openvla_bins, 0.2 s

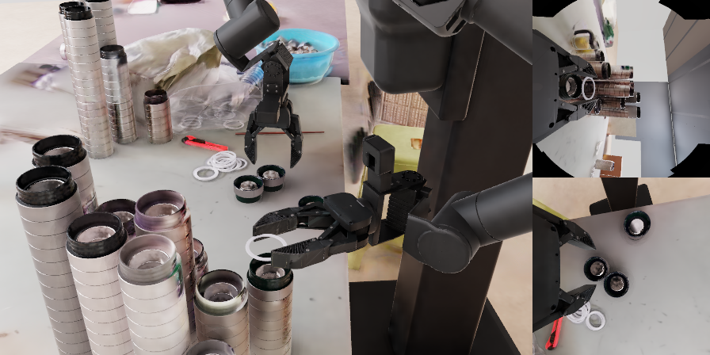R 11 -30 1257, -1 85 53, -98 -11 16, 84. L 0 94 755, -90 22 -38, -43 -48 76, 56. Camera 695, 1 -85 -53

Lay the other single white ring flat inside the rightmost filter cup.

128 129 128 128 128 128 197 128 128 127 128 128 128 118
